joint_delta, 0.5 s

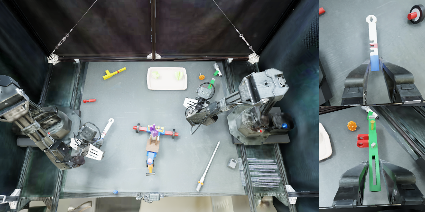R joints 4 14 40 -43 80 146, 127 -253 65, 71 -43 -55, -47 -88 8, 18. L joints -54 3 50 41 67 -145, -72 257 52, 62 -30 -73, -43 -90 0, 16. Camera -319 -5 974, 41 -2 -91, -2 -100 2

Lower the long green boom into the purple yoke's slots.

R497435461539506449482 L528449482506512520484
